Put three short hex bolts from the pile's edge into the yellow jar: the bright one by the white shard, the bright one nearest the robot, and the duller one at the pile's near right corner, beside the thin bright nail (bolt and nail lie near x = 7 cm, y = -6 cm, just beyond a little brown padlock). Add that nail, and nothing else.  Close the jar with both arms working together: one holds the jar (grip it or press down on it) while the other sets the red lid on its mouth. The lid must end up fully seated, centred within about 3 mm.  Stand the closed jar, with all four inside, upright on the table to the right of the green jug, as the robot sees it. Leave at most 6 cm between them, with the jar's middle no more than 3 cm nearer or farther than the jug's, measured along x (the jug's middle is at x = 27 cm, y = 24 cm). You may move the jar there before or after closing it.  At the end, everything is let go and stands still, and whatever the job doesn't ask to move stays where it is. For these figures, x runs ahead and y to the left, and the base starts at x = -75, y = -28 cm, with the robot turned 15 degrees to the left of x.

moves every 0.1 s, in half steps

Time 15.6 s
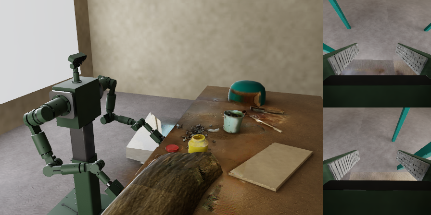C520 R468780587569567473464499407087e336734628 L522795796570568476468499405087e392738845 E500526

L504496492e508500497
L514486472496500506500e531498492
L526468447489502512500e561496486
L536448425487504513500e584488480
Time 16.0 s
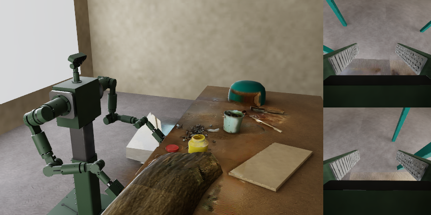C520 R469780587569567473465499407086e336734628 L524792790566570473468493405087e398737843 E500526

L536430408489506516500e603480474
L529412397490510520500e619466471
L520394396492514520500e625452471
L507384407496516520500e623438471
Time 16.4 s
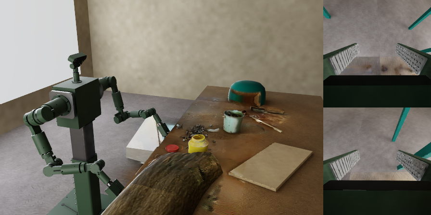C520 R469780587569567473465499406086e336734628 L529775768551578463464481409087e423730837 E500526

L493378422502518518500e619424472
L481378445508518516500e607416474
L475384468513518515500e595412476
L474394486514516510500e578414482
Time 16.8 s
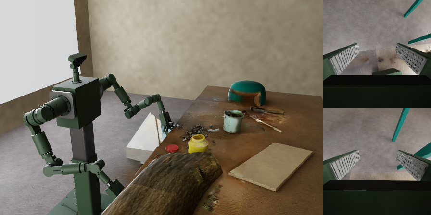C520 R469780587569567473465499407086e336734628 L523750756533587463454480413087e447712832 E500526

L476410498513512508500e559426488
L480434505512508504500e541442490
L489460506507504502500e522466497
L499486503e508486499
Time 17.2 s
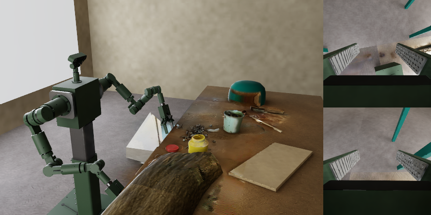C520 R469780587569567473464499407086e336734628 L519736756527591468449485415087e456700830 E500526

hold
hold
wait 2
L493468485499506498500e507486489
L473388456499524492500e523450463
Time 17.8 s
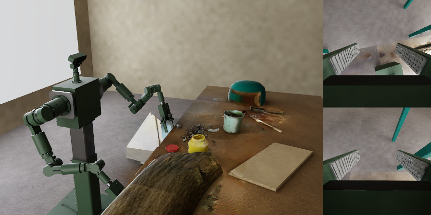C520 R469780587569567473465499407086e336734628 L517729754526591467445486418087e458695827 E500526

L443302433499544484500e536406437
L416258433500554475500e533376423
L400266453506556468500e521366425
L405310475509550470500e509378440
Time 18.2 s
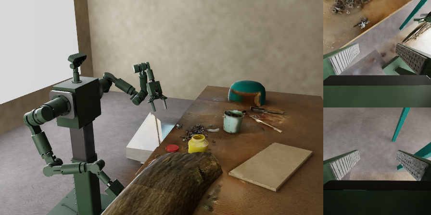C520 R469780587569567473465499406086e336734628 L498682743528587460416502447087e463672813 E500526

L437384489506532479500e501422464
L478456497501512491500e499470485
L497492499
hold
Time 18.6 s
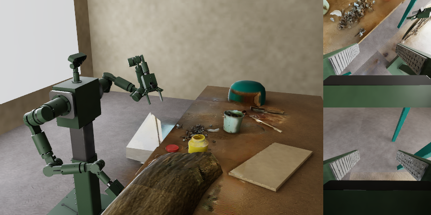C520 R469780587569567473465499406086e336734628 L493671742530586458411509455087e463664809 E500526

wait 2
Le510486524
Le518474549
L503500503e519466555
Le518460559
